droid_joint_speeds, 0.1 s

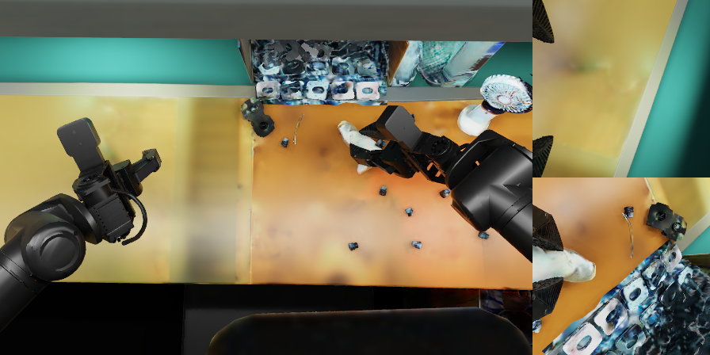R joints -18 -41 51 -88 -22 28 17, 425 -151 50, 38 46 -80, 81 -58 6, 31. L joints 11 54 -26 -114 87 15 59, 357 329 114, 48 21 -85, 39 -92 0, 95. Camera 165 42 988, 19 0 -98, 1 -100 0

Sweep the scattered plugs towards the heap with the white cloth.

[0.30, 0.84, -0.29, 0.16, -0.02, -0.12, -1.25, 1.00, 0.00, 0.00, 0.00, 0.00, 0.00, 0.00, 0.00, 0.00]
